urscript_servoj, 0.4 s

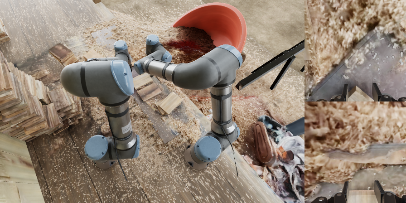R joints -53 -121 -94 -55 92 94, 585 17 20, -2 3 -100, -84 -55 0, 44. L joints -85 -108 -113 -50 86 -74, 532 168 19, -2 -7 -100, 98 -20 0, 42. Camera -181 16 984, 48 -2 -88, 1 -100 2
servoj([-0.9204, -2.1041, -1.6412, -0.9654, 1.6091, 1.6367]) # right
rq_move(126) # right
servoj([-1.4769, -1.8848, -1.9740, -0.8773, 1.5017, -1.2832]) # left
rq_move(132) # left

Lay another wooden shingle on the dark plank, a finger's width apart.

servoj([-0.9246, -2.0985, -1.6380, -0.9748, 1.6108, 1.6287]) # right
rq_move(125) # right
servoj([-1.4778, -1.8783, -1.9651, -0.8915, 1.5059, -1.2841]) # left
